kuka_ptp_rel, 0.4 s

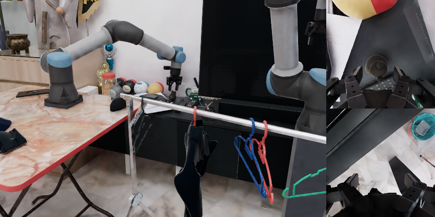R joints -204 -116 117 -90 -90 17, 330 -598 1052, -2 1 -100, -65 -76 0, 85. L joints -215 -22 48 -110 -90 263, 746 240 651, -9 8 -99, 88 -46 -12, 58. Camera -1228 -404 1229, 89 32 -33, 34 -94 0

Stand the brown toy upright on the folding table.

L: PTP_REL {A1 -0.01, A2 1.24, A3 0.47, A4 -1.71, A5 -0.03, A6 -0.17}
